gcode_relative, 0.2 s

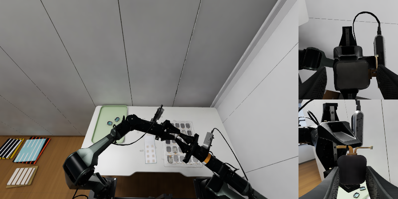R 170 -98 409, 58 80 18, 82 -55 -17, 33. L 182 -82 416, -15 -96 -23, 4 -24 97, 59. Camera -78 52 977, 65 0 -76, 1 -100 1

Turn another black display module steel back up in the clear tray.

T1 G91 G1 X0.1 Y0.4 Z-0.1 A-0.3 B0.2 C0.2 S26.4
T2 G91 G1 X0.0 Y0.0 Z0.0 A0.0 B0.0 C0.0 S57.2
